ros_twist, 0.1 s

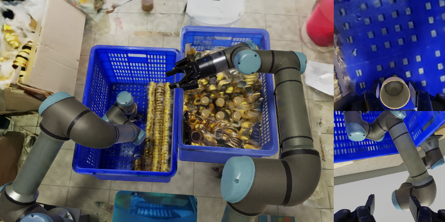R 580 -5 609, -36 89 -28, -92 -29 26, 59. L 591 208 30, 1 0 -100, 18 98 0, 52. Camera 132 -45 1550, 33 4 -94, 11 -99 0

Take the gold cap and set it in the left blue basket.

right_twist: {linear: {x: 0.000, y: 0.000, z: 0.000}, angular: {x: 0.00, y: 0.00, z: 0.00}}
right_gripper: {position: 0.058}
left_twist: {linear: {x: -0.001, y: 0.000, z: 0.106}, angular: {x: 0.00, y: 0.00, z: 0.00}}
left_gripper: {position: 0.068}
